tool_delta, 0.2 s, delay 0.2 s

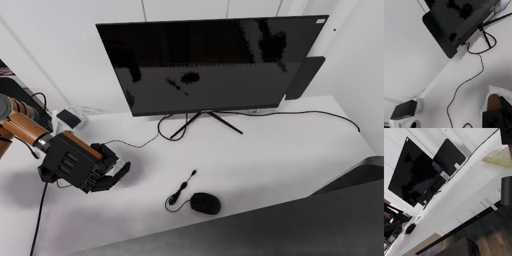R 624 711 71, -36 14 92, -4 -99 13, 0, tips -99 -87 134, -86 -95 130, -43 -75 99, -37 -90 43, -19 -109 34. L -291 578 269, 11 71 69, 99 -2 -14, 81, tips -93 67 154, -125 152 154, -100 170 150, -37 91 42, -19 109 35. Base. Head -12 55. Camera 705, 0 82 58, 100 0 0

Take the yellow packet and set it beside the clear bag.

R500502500500500500500t500500500i500500500m500500500r500500500l500500500 L500500500500500500499t500500500r500500500l500500500 B500500500 E501500
